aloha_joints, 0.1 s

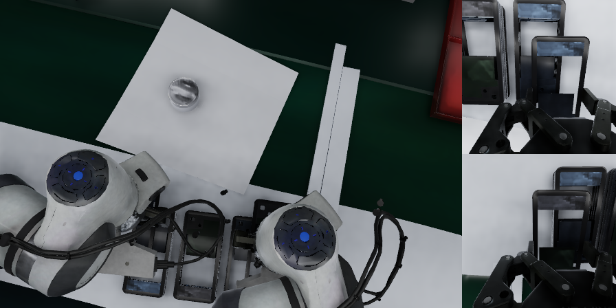R joints 23 7 7 -150 2 156 22, 368 -83 59, -3 1 -100, -10 99 1, 77. L joints -17 2 -3 -157 -4 154 -26, 354 171 56, -8 -1 -100, -14 99 0, 76. Camera 346 -15 898, 20 5 -98, 24 -97 0
[-0.302, 0.029, -0.055, -2.732, -0.072, 2.695, -0.448, 0.86, 0.401, 0.116, 0.127, -2.622, 0.032, 2.727, 0.378, 0.87]

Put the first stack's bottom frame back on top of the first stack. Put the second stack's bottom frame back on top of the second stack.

[-0.349, -0.066, -0.104, -2.827, -0.047, 2.726, -0.560, 0.41, 0.453, 0.055, 0.150, -2.681, -0.019, 2.743, 0.491, 0.41]
